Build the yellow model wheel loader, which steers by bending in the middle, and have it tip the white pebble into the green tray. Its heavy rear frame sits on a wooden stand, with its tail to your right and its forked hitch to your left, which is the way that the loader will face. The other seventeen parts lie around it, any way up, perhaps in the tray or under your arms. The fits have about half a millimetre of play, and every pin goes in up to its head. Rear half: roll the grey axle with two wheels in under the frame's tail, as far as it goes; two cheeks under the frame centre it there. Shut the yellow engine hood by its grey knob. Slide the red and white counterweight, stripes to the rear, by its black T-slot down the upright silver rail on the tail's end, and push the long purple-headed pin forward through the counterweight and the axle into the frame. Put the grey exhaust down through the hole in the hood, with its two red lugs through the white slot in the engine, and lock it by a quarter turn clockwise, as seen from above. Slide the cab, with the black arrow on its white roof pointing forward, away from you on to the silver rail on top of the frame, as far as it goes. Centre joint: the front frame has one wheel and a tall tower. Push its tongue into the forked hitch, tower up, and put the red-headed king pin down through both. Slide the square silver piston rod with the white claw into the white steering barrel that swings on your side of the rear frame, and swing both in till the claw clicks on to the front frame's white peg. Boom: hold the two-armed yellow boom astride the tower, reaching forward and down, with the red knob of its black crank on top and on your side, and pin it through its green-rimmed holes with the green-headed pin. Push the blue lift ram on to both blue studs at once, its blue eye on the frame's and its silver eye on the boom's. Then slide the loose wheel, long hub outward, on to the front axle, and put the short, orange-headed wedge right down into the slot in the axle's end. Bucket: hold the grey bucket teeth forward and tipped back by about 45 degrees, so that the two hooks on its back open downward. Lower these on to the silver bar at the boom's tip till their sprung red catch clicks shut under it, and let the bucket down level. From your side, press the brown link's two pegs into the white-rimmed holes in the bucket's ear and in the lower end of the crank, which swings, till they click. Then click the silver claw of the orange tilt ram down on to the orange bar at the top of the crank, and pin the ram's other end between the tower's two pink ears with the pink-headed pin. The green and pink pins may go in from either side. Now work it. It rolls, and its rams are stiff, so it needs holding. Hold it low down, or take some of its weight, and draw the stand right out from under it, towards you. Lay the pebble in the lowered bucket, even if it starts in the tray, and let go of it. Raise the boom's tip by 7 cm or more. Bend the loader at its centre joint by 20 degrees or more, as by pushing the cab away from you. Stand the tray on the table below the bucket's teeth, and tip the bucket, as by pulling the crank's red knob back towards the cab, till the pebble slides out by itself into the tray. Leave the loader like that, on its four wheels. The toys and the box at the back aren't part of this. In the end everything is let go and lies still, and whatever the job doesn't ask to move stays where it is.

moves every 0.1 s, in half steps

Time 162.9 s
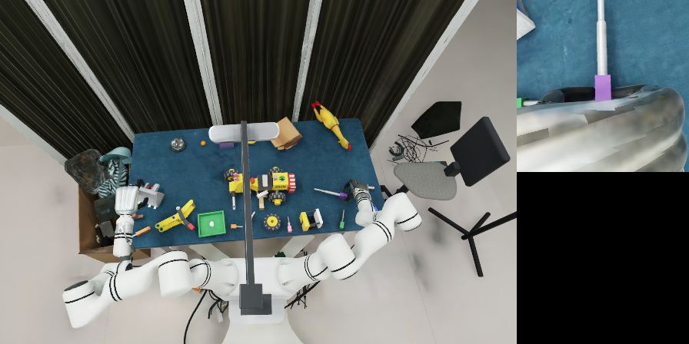C563 R598832388449586499525516595017e611724327 L387781371530574560484442580049e380721268

R461498537494478503490
R461500535494478503490
R455502536491476507490
R461498537494474503490
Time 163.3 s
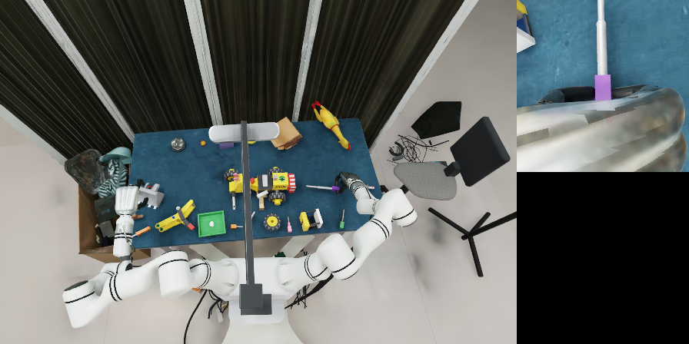C563 R590831396446583487509521597017e609724330 L387781371530574560484442580049e380721268

R466502523496482502490
R471502514496488500490
R471500512498492502490
R477498512500492500490
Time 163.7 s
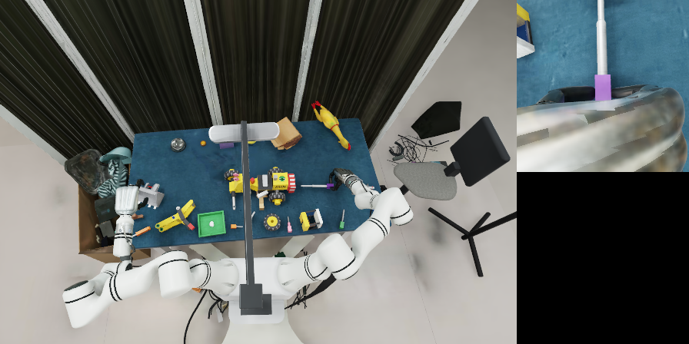C563 R585832399447583480501524597017e608726332 L387781371530574560484442580049e380721268

R479500506498494502490
R481498508
R485500509500494500490
R483498509
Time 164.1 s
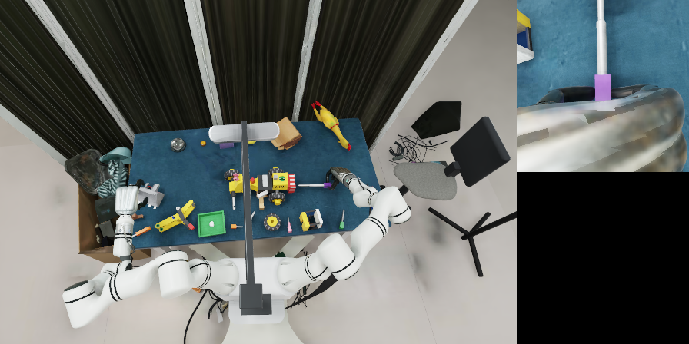C563 R582832401447582478498525597017e607726333 L387781371530574560484442580049e380721268

R485500507500494500490
R486498505
R494500501
R496500502
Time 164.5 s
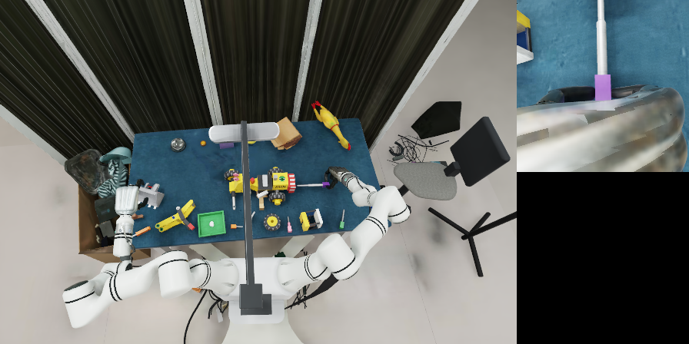C563 R580832401447582477496525597017e606727333 L387781371530574560484442580049e380721268

R496498502
R496498502
R496498502
R496498502
